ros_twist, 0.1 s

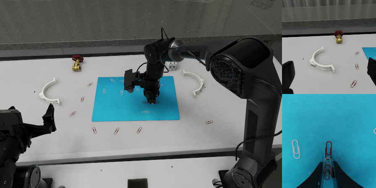R 306 -58 28, 0 0 -100, 100 -2 0, 9. L 181 295 150, 98 4 -19, 3 -100 -4, 100. Camera -148 -5 596, 64 -2 -76, -4 -100 0

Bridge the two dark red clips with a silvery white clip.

right_twist: {linear: {x: 0.009, y: -0.009, z: -0.049}, angular: {x: 0.00, y: 0.00, z: 0.00}}
right_gripper: {position: 0.000}
left_twist: {linear: {x: 0.000, y: 0.000, z: 0.000}, angular: {x: 0.00, y: 0.00, z: 0.00}}
left_gripper: {position: 0.100}
